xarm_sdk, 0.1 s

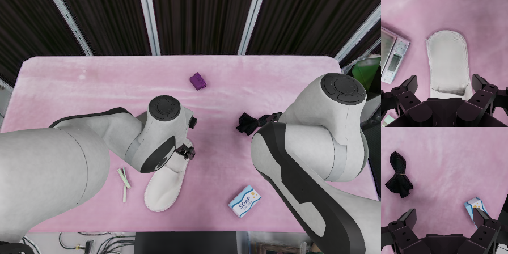R 439 -241 203, 0 1 -100, -95 -30 -1, 85. L 449 54 71, 0 0 -100, -38 -92 0, 85. Camera 220 -14 861, 38 2 -93, 7 -100 0
right.set_servo_cartesian([438.8, -241.3, 203.1, -179.6, 0.4, -72.5])
right.set_gripper_position(849)
left.set_servo_cartesian([449.2, 54.3, 71.2, 180.0, -0.1, -22.5])
left.set_gripper_position(849)

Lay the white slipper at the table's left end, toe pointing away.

right.set_servo_cartesian([441.0, -242.3, 200.4, -179.7, 0.1, -72.1])
left.set_servo_cartesian([464.8, 37.1, 36.3, 179.6, 0.3, -19.0])
